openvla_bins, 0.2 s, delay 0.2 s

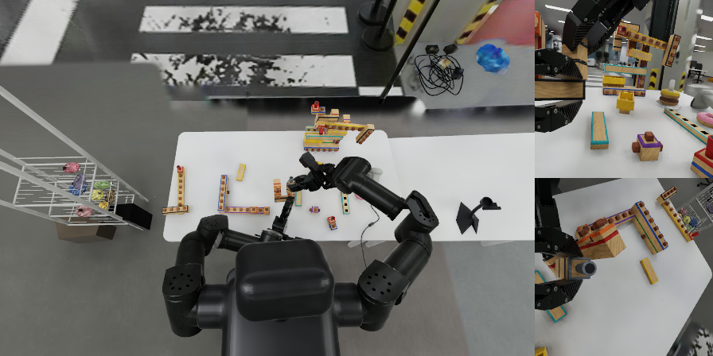R 114 31 1237, -57 15 81, 53 -68 50, 31. L 111 108 1279, 39 -75 54, 4 60 80, 31. Camera 1337, -1 -37 -93

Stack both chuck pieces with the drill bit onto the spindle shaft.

129 131 130 128 128 128 107 128 127 127 128 128 128 0
